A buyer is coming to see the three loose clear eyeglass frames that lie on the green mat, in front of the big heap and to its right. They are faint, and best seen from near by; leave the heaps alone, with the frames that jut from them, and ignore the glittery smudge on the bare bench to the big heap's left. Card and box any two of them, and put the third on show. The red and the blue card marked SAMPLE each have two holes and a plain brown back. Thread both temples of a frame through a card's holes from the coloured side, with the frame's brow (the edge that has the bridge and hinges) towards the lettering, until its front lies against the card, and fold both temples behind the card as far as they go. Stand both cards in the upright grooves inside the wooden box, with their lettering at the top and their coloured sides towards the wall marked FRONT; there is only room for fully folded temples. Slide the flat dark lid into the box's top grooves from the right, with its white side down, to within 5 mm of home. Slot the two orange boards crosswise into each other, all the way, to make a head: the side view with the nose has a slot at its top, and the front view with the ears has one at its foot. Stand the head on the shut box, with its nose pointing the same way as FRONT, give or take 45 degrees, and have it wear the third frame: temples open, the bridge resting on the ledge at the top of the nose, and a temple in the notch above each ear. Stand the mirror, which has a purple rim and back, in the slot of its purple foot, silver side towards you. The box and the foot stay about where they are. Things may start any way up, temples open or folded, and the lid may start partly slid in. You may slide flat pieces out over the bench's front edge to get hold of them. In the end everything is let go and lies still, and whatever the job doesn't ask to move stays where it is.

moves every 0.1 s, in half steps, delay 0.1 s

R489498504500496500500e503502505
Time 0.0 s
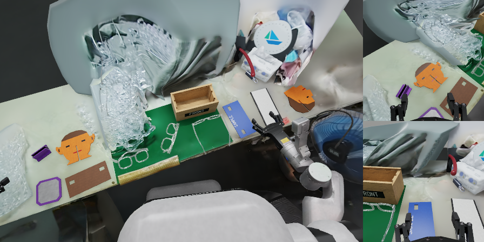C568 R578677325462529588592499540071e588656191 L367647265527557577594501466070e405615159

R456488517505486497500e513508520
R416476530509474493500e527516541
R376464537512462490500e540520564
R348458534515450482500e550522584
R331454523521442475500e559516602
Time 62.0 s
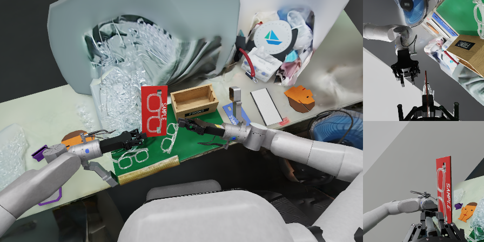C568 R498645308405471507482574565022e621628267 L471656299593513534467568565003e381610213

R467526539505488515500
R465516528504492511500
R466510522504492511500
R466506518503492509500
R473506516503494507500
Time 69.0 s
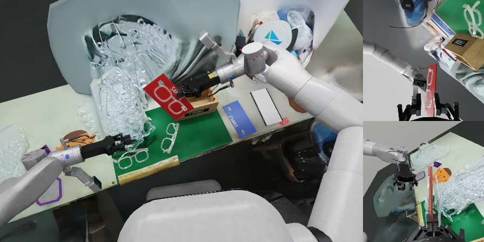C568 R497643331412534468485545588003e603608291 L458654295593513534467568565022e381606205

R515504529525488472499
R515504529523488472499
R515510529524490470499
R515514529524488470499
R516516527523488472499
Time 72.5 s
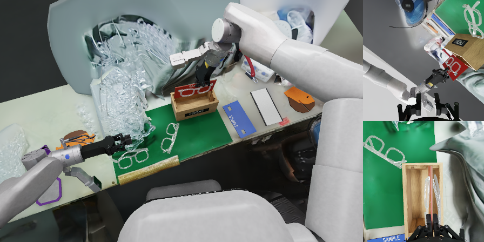C568 R515669355471595492472499596003e580584299 L458654295593513534467568565022e381606205

R502510500e490492500
R502508500500500498499e488488500
R500504502501500492499
R494504499501500492499
R494506499503498494499
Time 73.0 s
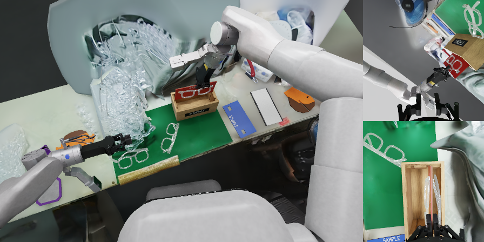C568 R515671355474596493473500596003e578583299 L458654295593513534467568565022e381606205

R496506499503498494499
R496506497
R494506497501500494499
R494508497
R494512499
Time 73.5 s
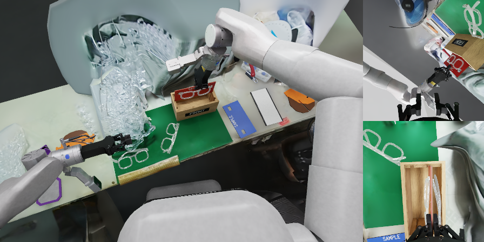C568 R514673354478597494472500596003e576583299 L458654295593513534467568565022e381606205

R498512500
R500510498
R498504498
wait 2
R498512498
R498520498
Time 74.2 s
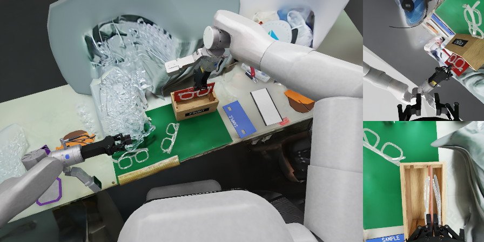C568 R514675355478597494472500596003e575584300 L458654295593513534467568565022e381606205

R498532498
R498540500
R498542498
R500536498
R500530498
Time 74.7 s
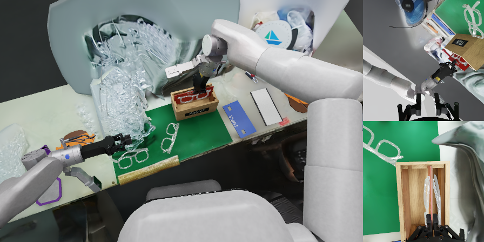C568 R514683355478597494472500596003e574588301 L458654295593513534467568565022e381606205

R500518498
R498514498
R498514500
R498518500
R500518498
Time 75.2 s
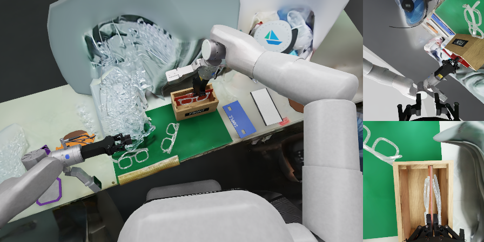C568 R514687355478597494472500596003e573590301 L458654295593513534467568565022e381606205

R500516498
R500514498
R500508500
hold
hold
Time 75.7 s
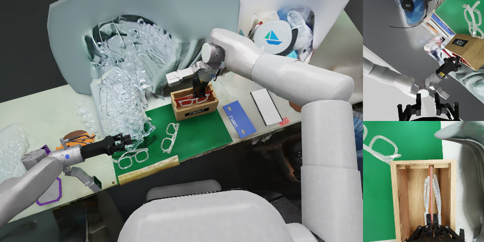C568 R514689354478597494472500596003e573592301 L458654295593513534467568565022e381606205

hold
R498500498500500498514
R498500498500500498508
R498500500500498500505
hold
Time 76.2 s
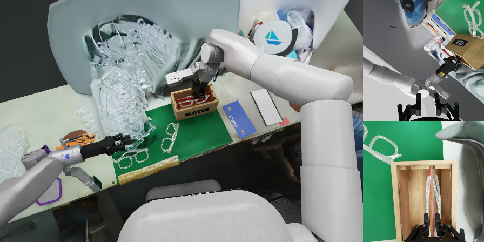C568 R514689354479598494472500596010e572592301 L458654295593513534467568565022e381606205

hold
hold
R500486498
R502472500
R503442505
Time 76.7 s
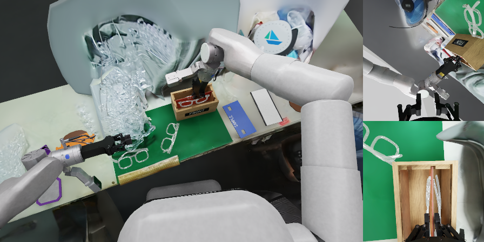C568 R514687354479598493471500596009e573590301 L458654295593513534467568565023e381606205

R505422507
R501444506
R501476506
hold
hold
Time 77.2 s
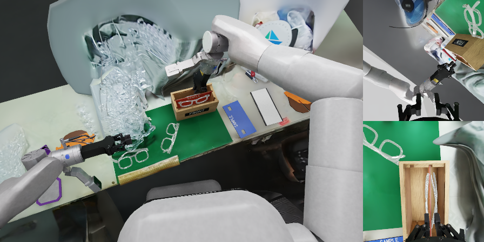C568 R515678354479598494472500596009e574585300 L458654295593513534467568565023e381607207

hold
L507502507e499504506
L528508523492498499500e498512524
L560516539482494497500e500522545
L590522542478496496500e501528563
L608528531474502499500e505530576
L613534518471506503500e510526581
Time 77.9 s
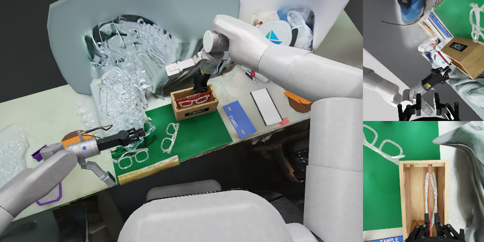C568 R515678354479598494472500596009e574585300 L473659304591518536464578552023e382611216

L605532504473508505500e513520575
L587530493479508506500e514514561
L557518490487506506500e510508538
L526508492493504503500e505502517
L509500497
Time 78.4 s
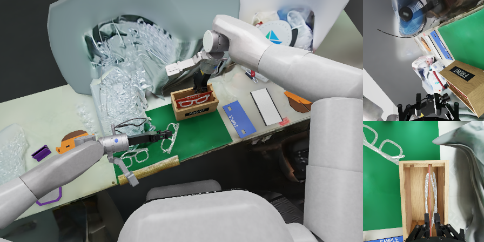C568 R515678354479598494472500596009e574585300 L490665303592527529463583541023e384614228

hold
hold
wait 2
L502504500e502502502
L505510507497498504500e503502509
L509518516493496507500e505500519
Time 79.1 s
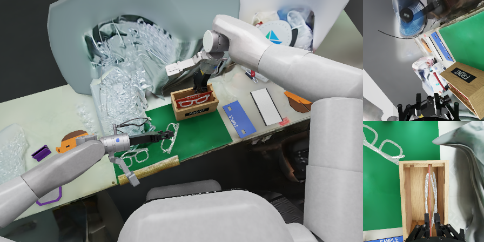C568 R515678354479598494472500596009e574585300 L491666304591529529461583539023e385614231

L515522519490498512500e509500532
L521528522487498516500e513498541
L522532524486498520500e516496547
L523538520483498526500e521492554
L524540516483500529500e524488559
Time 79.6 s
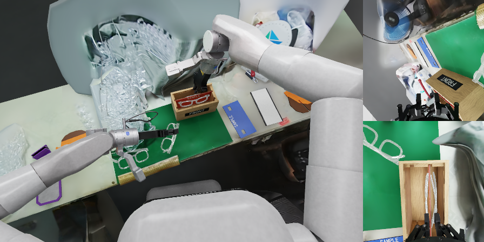C568 R515678354479598494472500596009e574585300 L495674309584547527447580526023e388613240

L521542508482504531500e530484562
L516544503484506536500e534478563
L507542497485506540500e538474563
L499536492487508542500e540468562
L490530488486510544500e543466558
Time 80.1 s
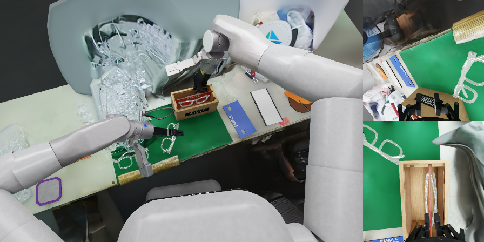C568 R515678354479598494472500596009e574585300 L497686308564576514423562517023e396608255

L482524489488512547500e545464555
L475518490492512545500e546462549
L469510491494512544500e545460542
L465504490495512542500e542460536
L467496494498512536500e540464529
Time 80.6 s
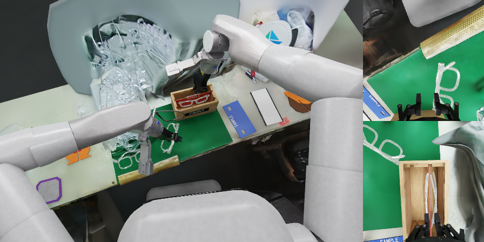C568 R515678354479598494472500596009e574585300 L489691304529596501406528521023e407600266

L468492498498512532500e534468524
L471492501499508526500e529474517
L479492502501506520500e522480512
L488494500500504512500e513488506
L496498501e506494503
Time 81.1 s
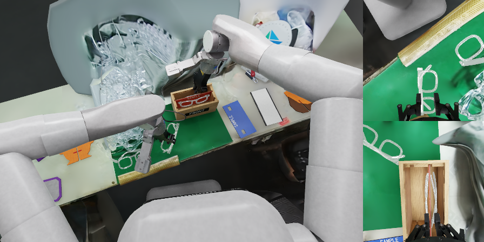C568 R515678354479598494472500596009e574585300 L483689303508600498404508527023e413594271

hold
hold
hold
hold
L504510503500498500540
L505522505500498500540
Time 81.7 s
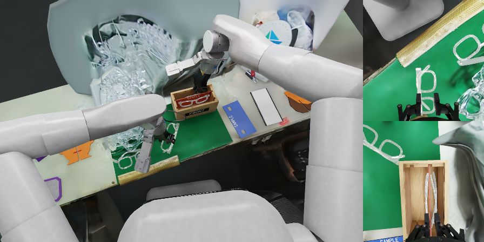C568 R515678354479598494472500596009e574585300 L483689304508600499404508527034e414594271

L506532503500498498529
L506532503500496498510
L504532501
L504520501
L504522499
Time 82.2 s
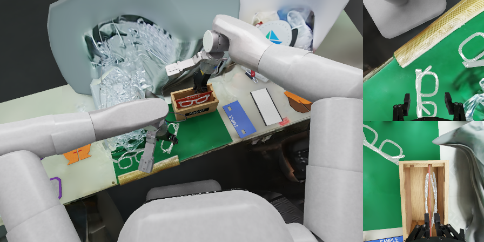C568 R515678355479598494472500596009e574585300 L484696305508600499404508525062e416598273

L504526501
L504532499
L504532499500498500500
L502524498
L503524496
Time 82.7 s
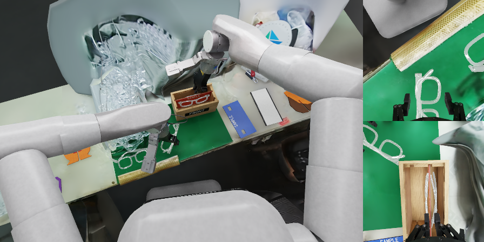C568 R515678355479598494472500596009e574585300 L485702306508600500403508525062e417601274

L502528498
L503520496
L501512496
L502506498
L500506498500498500460
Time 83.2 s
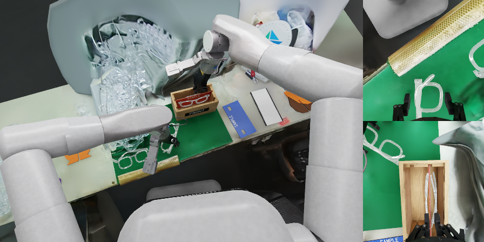C568 R515678355479598494472500596009e574585300 L485706306508600500403508525062e418603274

L500504498500498500460
L500502498498500500460
L500502498498500500460
L500502498500500500460
L500502498500500500460
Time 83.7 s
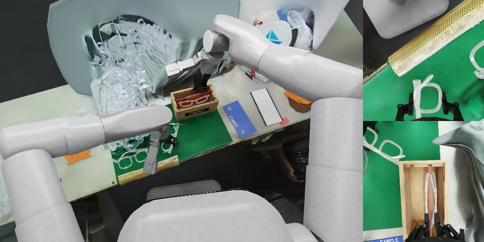C568 R515678355479598494472500596009e574585300 L485706306508600500403508524046e418603274

L500490498
L500478498
L500468502
L499474506
L499474506
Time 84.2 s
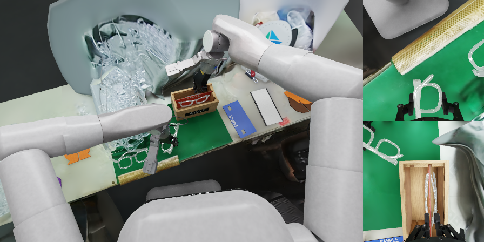C568 R515678355479598494472500596009e574585300 L486702305508600499403508524046e418601274

L497470504
L499464504
L499464504
L499466504
L499466506
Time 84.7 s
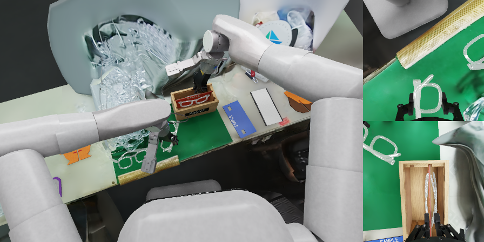C568 R515678355479598494472500596009e574585300 L485695305508600499403508524046e417598273

L499468506
L499480506
L497492504
L498496502
L500496502
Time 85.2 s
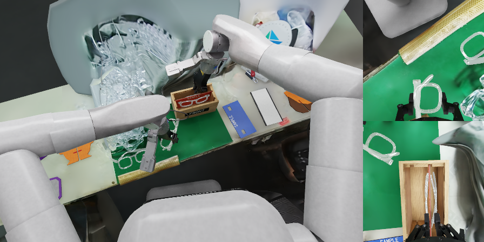C568 R515678355479598494472500596009e575585300 L485691305508600500403508524046e416595273

L500496502
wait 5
R496500487493506505507 L500488500489490494490
R494500477486512512507 L500476498480480488490
R497502481488508508505 L496482510489484492490
R499504480488508508500 L496482510487484492490
R493502472485510514500 L500476502478480488490
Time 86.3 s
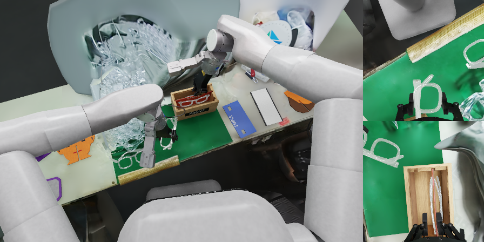C568 R513677351472595488478506597015e578587300 L486687304516598488402518512046e415594272

R499504482488506508500 L496482510487484492490
R499504480488508508500 L497482508489484492490
R494502475486510512500 L500476500480480488490
R499504480488508508500 L495484507487486494490
R499504480488508508500 L494484509487484494490
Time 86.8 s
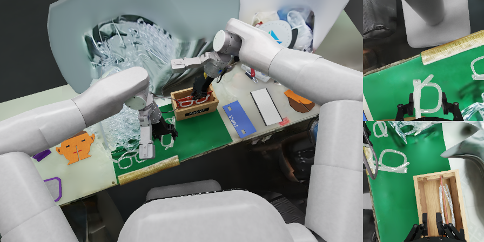C568 R513677346462590481484514598015e582589299 L486682305527593477404527494046e414593271

R493500472485510514500 L500476500480478488490e502482498
R497504481490508508500 L495484507487484494490e504480499
R499504480488508508500e511502498 L492486509487484494490
R493500472483510513500e515504496 L500478500480480488490
R499502471483512513500 L495476503476476488490
